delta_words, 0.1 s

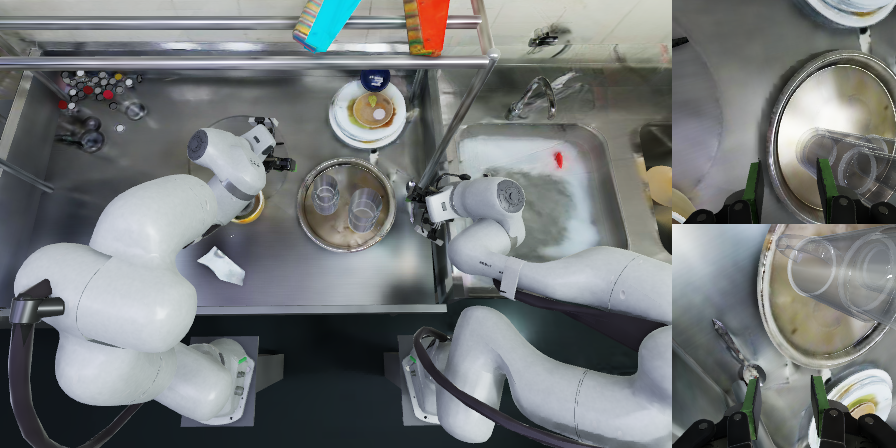R 218 986 396, -37 87 31, -83 -46 30, 43. L -158 970 503, 42 86 29, 90 -36 -23, 44. Camera 1140, -1 95 32, 100 1 0

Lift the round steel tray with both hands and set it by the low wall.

R right 1 down 5 near 15 tipnear 3 ccw 2 tipleft 2 open 1 L left 17 down 13 near 22 tipnear 3 cw 1 tipleft 2 open 1
